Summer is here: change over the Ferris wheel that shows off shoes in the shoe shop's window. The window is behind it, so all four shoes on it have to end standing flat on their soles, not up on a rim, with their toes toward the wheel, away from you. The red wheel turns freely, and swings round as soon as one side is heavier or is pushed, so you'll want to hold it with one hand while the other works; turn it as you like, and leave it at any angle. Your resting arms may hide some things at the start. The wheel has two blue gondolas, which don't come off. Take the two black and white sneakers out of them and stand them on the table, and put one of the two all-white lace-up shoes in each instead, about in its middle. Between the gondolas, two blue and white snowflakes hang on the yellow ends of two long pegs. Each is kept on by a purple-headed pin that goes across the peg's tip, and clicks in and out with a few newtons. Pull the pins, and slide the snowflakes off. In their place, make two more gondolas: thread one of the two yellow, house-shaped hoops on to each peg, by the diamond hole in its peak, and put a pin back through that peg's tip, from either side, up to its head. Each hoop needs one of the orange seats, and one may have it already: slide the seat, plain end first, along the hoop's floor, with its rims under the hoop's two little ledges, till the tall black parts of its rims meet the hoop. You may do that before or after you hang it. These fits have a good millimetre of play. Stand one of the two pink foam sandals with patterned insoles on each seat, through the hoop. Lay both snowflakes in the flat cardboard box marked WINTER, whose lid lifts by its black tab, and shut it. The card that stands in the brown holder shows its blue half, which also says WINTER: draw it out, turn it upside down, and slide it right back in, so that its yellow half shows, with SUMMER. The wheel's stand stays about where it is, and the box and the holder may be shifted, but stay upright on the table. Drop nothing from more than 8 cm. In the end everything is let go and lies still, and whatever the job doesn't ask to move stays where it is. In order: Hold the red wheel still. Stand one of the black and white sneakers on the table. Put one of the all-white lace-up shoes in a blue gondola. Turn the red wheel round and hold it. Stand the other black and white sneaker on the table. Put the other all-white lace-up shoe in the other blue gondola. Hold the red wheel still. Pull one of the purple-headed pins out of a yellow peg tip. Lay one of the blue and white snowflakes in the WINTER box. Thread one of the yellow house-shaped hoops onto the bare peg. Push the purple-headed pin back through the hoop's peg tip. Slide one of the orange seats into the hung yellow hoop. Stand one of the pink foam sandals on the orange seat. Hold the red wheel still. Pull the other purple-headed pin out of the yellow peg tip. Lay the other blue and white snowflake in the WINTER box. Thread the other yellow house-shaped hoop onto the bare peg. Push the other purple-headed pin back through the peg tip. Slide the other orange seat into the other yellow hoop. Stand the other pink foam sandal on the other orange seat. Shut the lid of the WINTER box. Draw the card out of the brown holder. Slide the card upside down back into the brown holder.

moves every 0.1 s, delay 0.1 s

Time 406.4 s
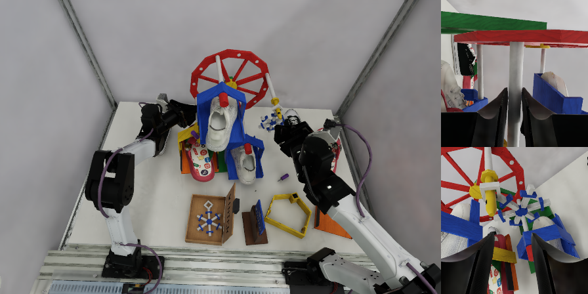C556 R551648372498506600571571497045 L485671412573498568494400504014

R500457503520503500500
R502473501512503499500
R501482499508502499500
R500487499505501499500
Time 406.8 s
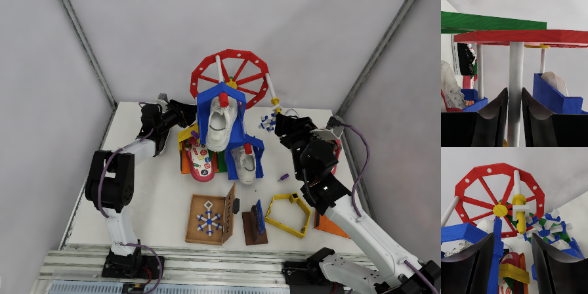C556 R551639373501492600570571505045 L485671412573498568494400504014

R499490499504501499500
R499492499503500499500
R499494499
R500496499
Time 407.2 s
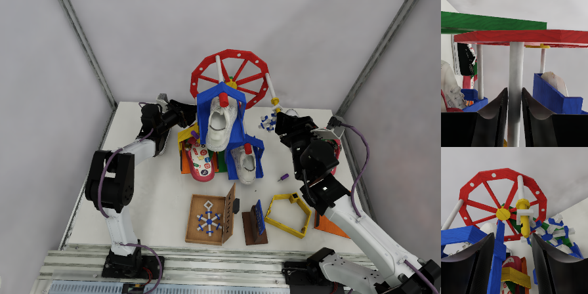C556 R551637373501489599571570507045 L485671412573498568494400504014

R500498500
hold
hold
R498508509 L502499500
R497517518
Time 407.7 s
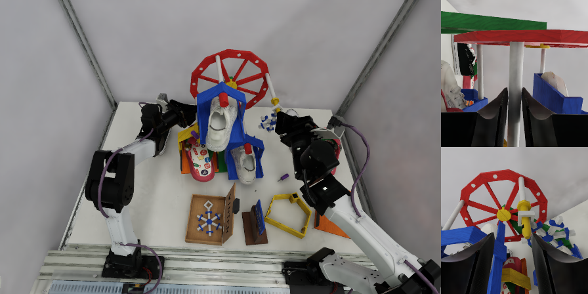C556 R551637373501488599571570507045 L485671412573498568494400504014

R497523526
R498526528
R500516520
R500504517
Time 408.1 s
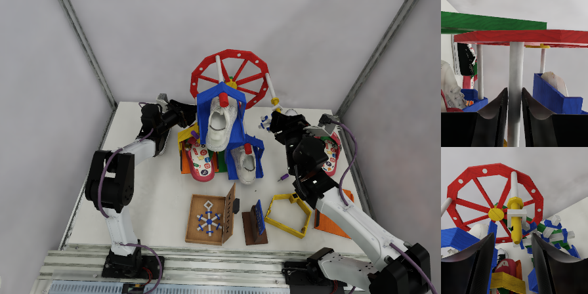C556 R550645381502491600572569505045 L485671412573498568494400504014

R500497515502499502500
R501496517
R501494513
R501487511503499503500
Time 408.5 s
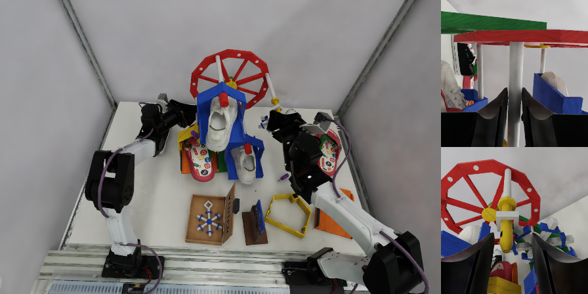C556 R549649386502493600573568504045 L485671412573498568494400504014

R501483509504499504500
R502483511504500504500
R501486512503500503500
R501487512503499503500
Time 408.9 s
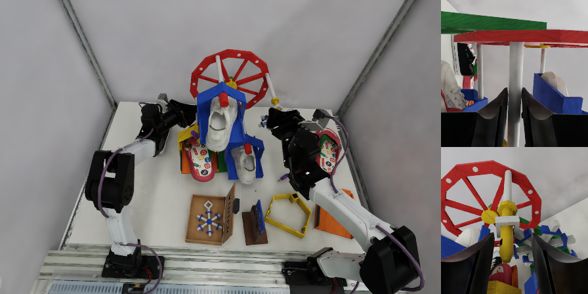C556 R549648388502492600573569504045 L485671412573498568494400504014

R502487510503499503500
R502486507503499503500
R502486505503499503500
R502486504503500503500
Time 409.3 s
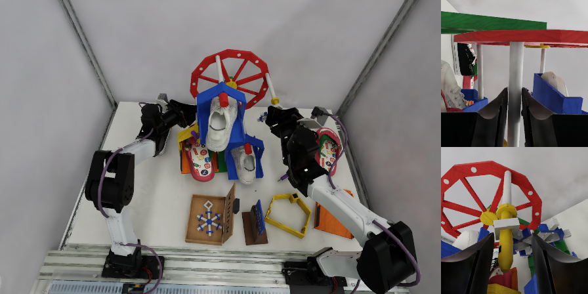C556 R548648389501492600573568505045 L485671412573498568494400504014

R502486504503500503500
R502486504503500503500
R502486504503500503500
R502486504503500503500 L502499500
R502486504503500504500
R502486504503500504500
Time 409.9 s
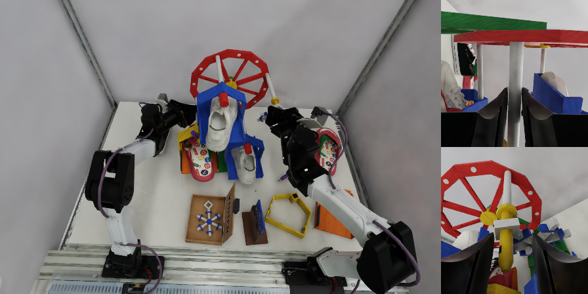C556 R548648389501492600573568504045 L485671412573498568494400504014

R502486504504500504500
R502486504504500503500
R502486504504500503500
R502486504504500503500
R502486504504500504500
R502490495503500503500
R501493485502500502500
R501496476
R502500468501500501500
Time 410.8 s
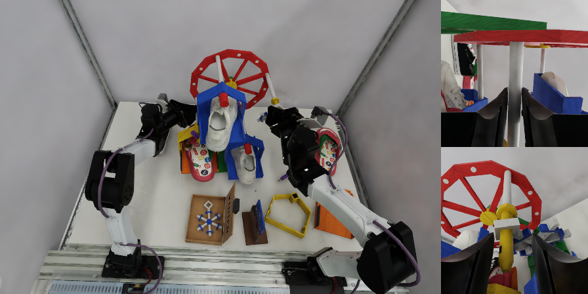C556 R548648388501492600573568505045 L485671412573498568494400504014

R501503464502499499500
R502506465502499496500
R504503470504498494500
R505497473506497493500
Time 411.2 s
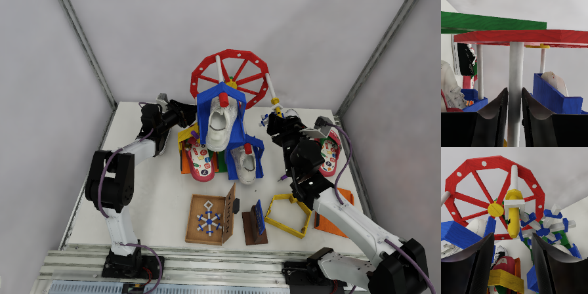C556 R548647378498489599573567509045 L485671412573498568494400504014

R509482482502500500500
R511471489498503506500
R507477495496503506500
R505487497496503505500
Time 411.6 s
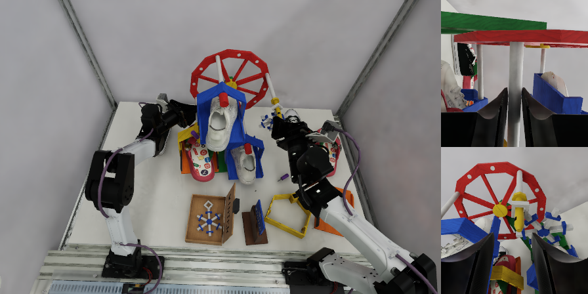C556 R550638374500484599572568511045 L485671412573498568494400504014

R504504497495502502500
R502510498494501501500
R501507497496500501500
R501504497497500501500
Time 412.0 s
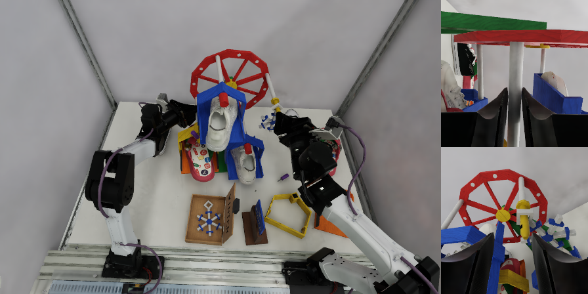C556 R551639374501488599572569508045 L485671412573498568494400504014

R501501497
R501499497
R500497498
R500497499
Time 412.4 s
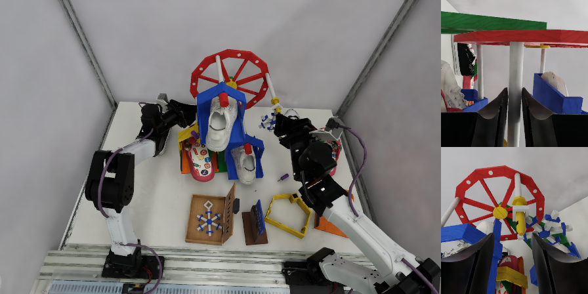C556 R551640373501489599571570506045 L485671412573498568494400504014

R500498500
R500497500
R500497500
R500497500
hold
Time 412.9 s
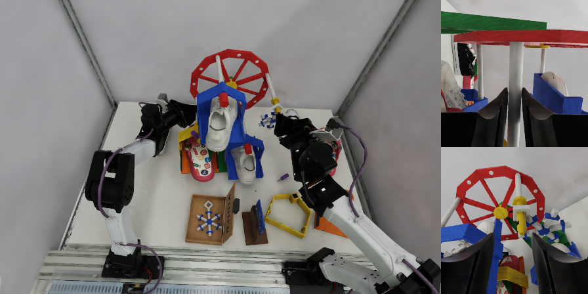C556 R551640373501489599571570507045 L485671412573498568494400504014

hold
hold
hold
hold
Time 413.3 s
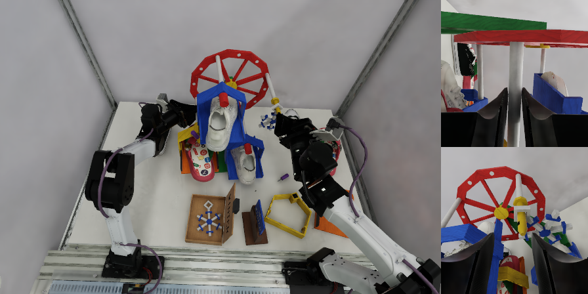C556 R551639373501489599571570507045 L485671412573498568494400504014

hold
hold
hold
hold
